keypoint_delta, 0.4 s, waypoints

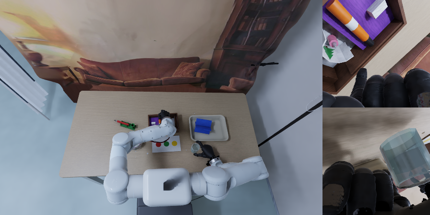R 283 1390 415, -88 42 22, -24 0 -97, 81, tips -25 -100 197, -19 -202 203, -5 -135 119, 4 -134 105, 26 -135 103. L 17 1304 631, 0 100 0, -7 0 100, 75, tips -13 109 199, -2 202 200, -2 143 106, 14 142 90, 39 133 86. Camera 1410, 0 87 50, 100 0 0

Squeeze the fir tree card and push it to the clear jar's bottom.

R497502500492499467509499539t517490499i519524495m500500500 L500500500500500504500500496t501500500i500500500
